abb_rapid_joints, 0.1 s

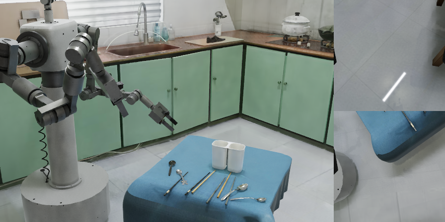R joints 166 -61 -75 -71 34 144 -41, 540 -490 425, 24 40 -89, 65 -74 -16, 94. L joints -81 -88 105 -100 18 45 -20, 565 427 -18, 75 2 -66, -1 -100 -4, 94. Torso joints 66. Base. Camera 1037 -1839 930, -21 92 -34, 98 22 0
T_ROB_R: MoveAbsJ [166.0,-61.5,-74.9,-71.0,34.2,143.7,-41.4], vmax, fine, tool0;
T_ROB_R: g_MoveTo 94.0;
T_ROB_L: MoveAbsJ [-81.3,-88.3,104.6,-99.9,17.8,44.9,-20.4], vmax, fine, tool0;
T_ROB_L: g_MoveTo 93.8;
Set_torso [66.4];
Set_base [0.0,0.0,0.0];

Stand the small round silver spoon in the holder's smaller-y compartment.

Set_base [9.0,-4.4,1.0];
